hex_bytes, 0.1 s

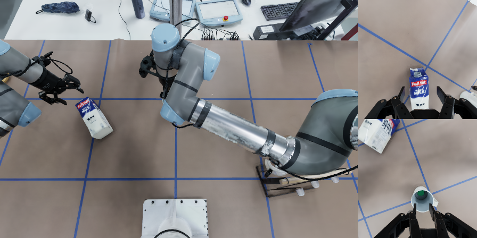R -34 650 359, 1 100 -1, 34 0 94, 39. L -458 669 349, 25 97 -2, 82 -21 53, 88. Camera 795, 1 94 35, 100 -1 0

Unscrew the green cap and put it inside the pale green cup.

8008017EF800800800142800800800800800800003
